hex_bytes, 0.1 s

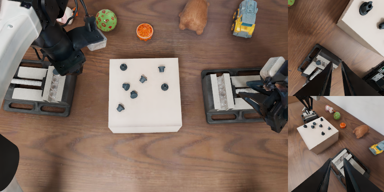R 219 509 155, -60 61 51, 65 0 76, 27. L -173 575 233, 10 99 -9, 58 -13 -80, 21. Camera 712, -1 96 27, 100 1 0

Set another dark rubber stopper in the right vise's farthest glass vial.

800800800800800800B368B186581F7C284FA44C25
